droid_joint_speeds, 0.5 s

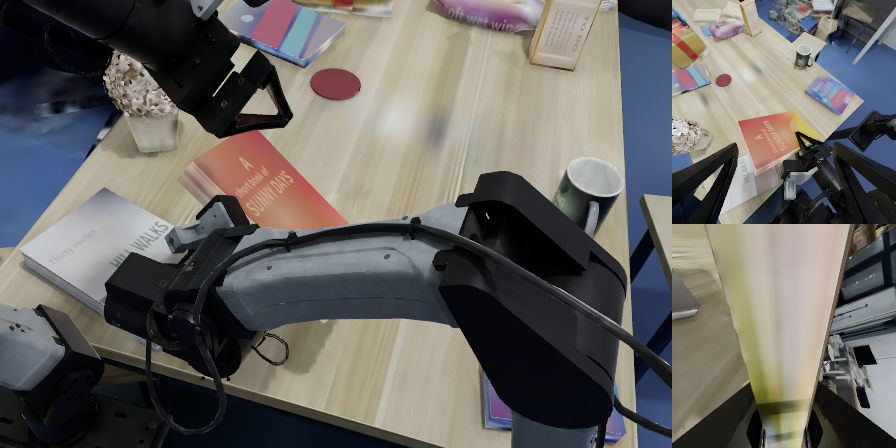R joints 83 106 71 -55 66 30, 191 56 146, 91 -11 -41, 29 -54 79, 30. L joints -33 62 93 -77 5 5, 196 107 361, 54 -45 -71, -64 -77 0, 98. Camera -230 -61 696, 66 12 -75, 26 -96 8

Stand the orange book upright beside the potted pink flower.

[-0.19, 0.12, 0.09, 0.83, -0.03, -0.38, 1.00, 0.00, 0.00, 0.00, 0.00, 0.00, 0.00, 0.00]
